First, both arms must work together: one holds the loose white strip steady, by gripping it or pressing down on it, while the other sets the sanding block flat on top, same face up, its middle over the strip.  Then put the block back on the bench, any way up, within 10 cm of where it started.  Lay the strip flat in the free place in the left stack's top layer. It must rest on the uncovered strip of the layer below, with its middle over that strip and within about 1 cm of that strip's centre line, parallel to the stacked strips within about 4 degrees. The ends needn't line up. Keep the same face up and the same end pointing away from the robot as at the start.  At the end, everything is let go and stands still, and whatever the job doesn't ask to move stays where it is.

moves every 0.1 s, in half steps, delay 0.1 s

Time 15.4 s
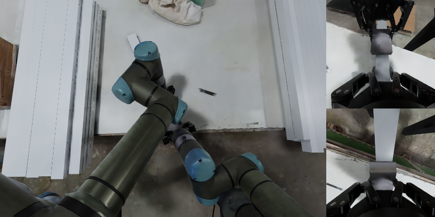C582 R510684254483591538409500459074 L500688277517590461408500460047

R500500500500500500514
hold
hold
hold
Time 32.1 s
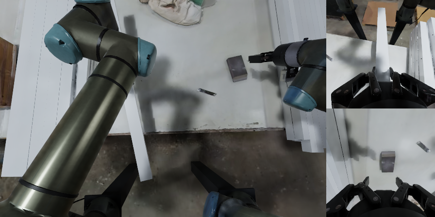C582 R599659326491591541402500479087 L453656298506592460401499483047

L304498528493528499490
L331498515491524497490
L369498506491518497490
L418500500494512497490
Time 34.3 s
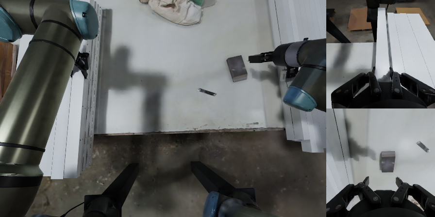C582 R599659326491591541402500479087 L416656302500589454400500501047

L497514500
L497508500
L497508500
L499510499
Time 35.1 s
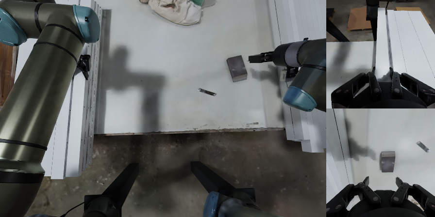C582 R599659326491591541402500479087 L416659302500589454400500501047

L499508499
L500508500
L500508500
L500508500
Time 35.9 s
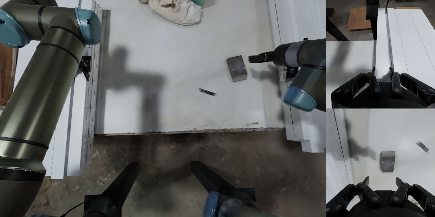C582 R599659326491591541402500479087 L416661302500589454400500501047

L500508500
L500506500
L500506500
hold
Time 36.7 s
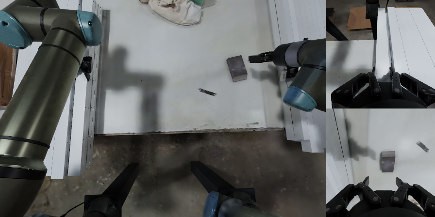C582 R599659326491591541402500479087 L416663302500589454400500501047

hold
hold
hold
L499500499500500500489
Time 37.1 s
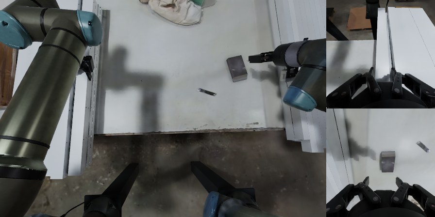C582 R599659326491591541402500479087 L416663302500589454400500501061

L500500500500500500490
L500498500500500508490
L500496500501500514500
L500494500501500520500
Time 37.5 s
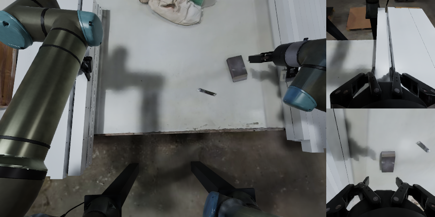C582 R599659326491591541402500479087 L416663302496589454400496501050

L499492499501500523500
L501490499501500525500
L501490499501500528500
L501490499500500530500
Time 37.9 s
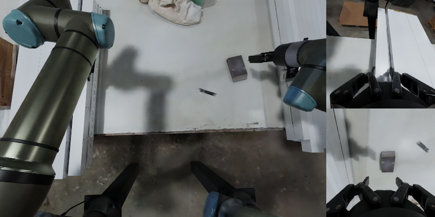C582 R599659326491591541402500479087 L416662302482587455402481501050

L500490500501500531500
L500490500500500530500
L500494500500500530500
L493496499499500518500
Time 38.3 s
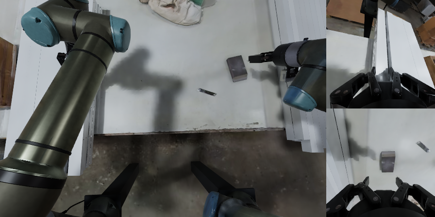C582 R599659326491591541402500479087 L416660302466582455407462501050

L487498499500500508500
L489500500
L489500500
L487500499
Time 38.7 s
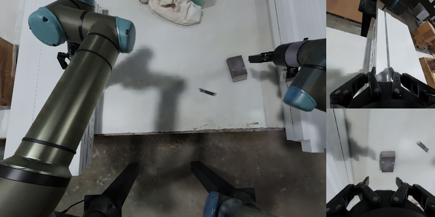C582 R599659326491591541402500479087 L414660302463581455409459501050

L486500501
L492500500
hold
L500486500
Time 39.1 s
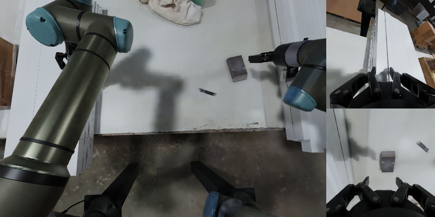C582 R599659326491591541402500479087 L413660302463581455409459501050

L503474500
L503464500
L503468500
L503480500
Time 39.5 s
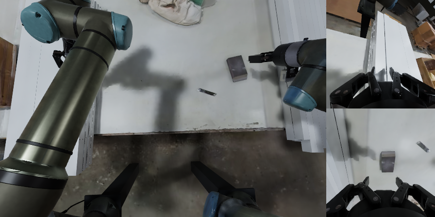C582 R599659326491591541402500479087 L413655302463581455409459501050

L503492500
hold
hold
L503486500501500490537
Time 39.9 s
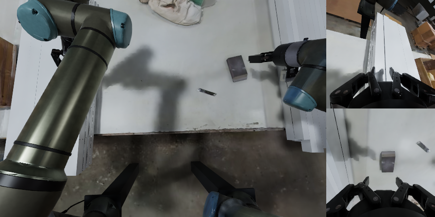C582 R599659326491591541402500479087 L413654302463581455409459501050

L503474500499500480537
L501466499500500473537
L500474500499500480523
L500474500501500479510
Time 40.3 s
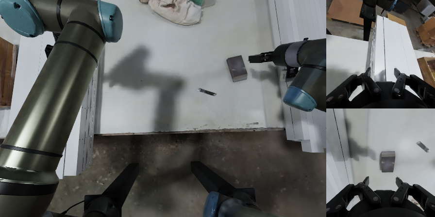C582 R599659326491591541402500479087 L413650302473585455404471501088

L501472501501500479500
L501468499500498473500
L501474499499500480500
L499474499499500480500
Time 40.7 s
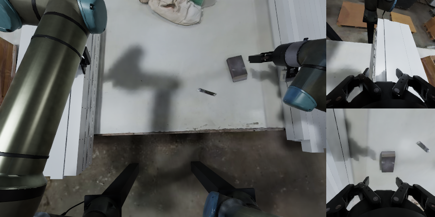C582 R599659326491591541402500479087 L414645302486588455401485501087

L501472499501500479500
L500468500500498473500
L501474499501500479500
L500486500500500489500
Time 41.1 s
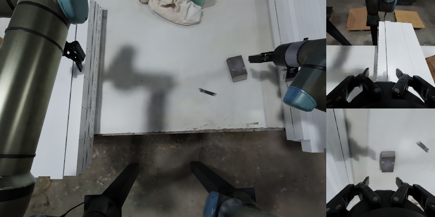C582 R599659326491591541402500479087 L414640302499589455400499501087

hold
hold
hold
hold
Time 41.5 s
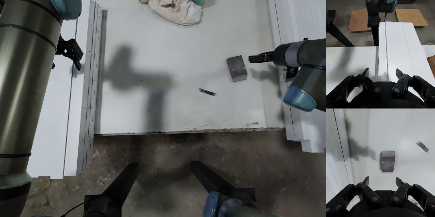C582 R599659326491591541402500479087 L414639302500589455400500501087

hold
hold
hold
hold
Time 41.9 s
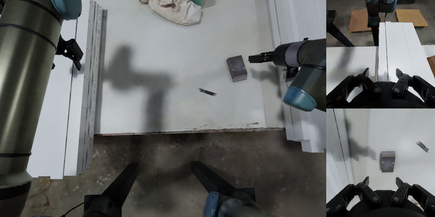C582 R599659326491591541402500479087 L414639302500589455400500501087

hold
hold
hold
hold
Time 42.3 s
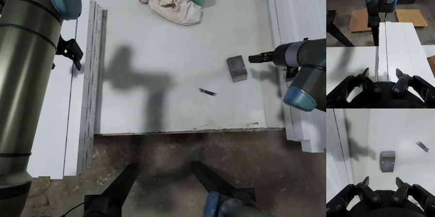C582 R599659326491591541402500479087 L414639302500589455400500501087

hold
hold
hold
hold
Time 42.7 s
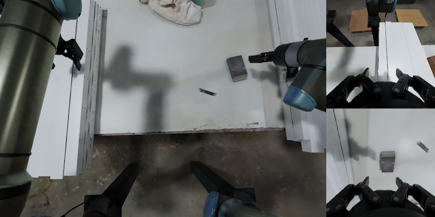C582 R599659326491591541402500479087 L414639302500589455400500501087

done
